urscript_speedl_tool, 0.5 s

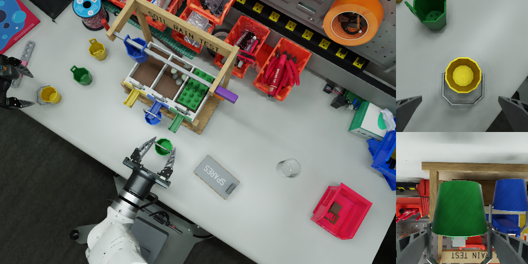R -101 816 103, 49 16 86, -87 1 49, 63. L -515 830 279, 31 95 3, 11 0 -99, 80. Camera 921, 0 98 18, 100 0 0

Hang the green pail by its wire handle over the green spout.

speedl(in_tool([-0.009, 0.000, 0.033, 0.00, 0.00, 0.01]), a=5) # right
rq_move(93) # right
speedl(in_tool([0.001, -0.001, 0.000, 0.00, 0.00, 0.00]), a=5) # left
rq_move(0) # left
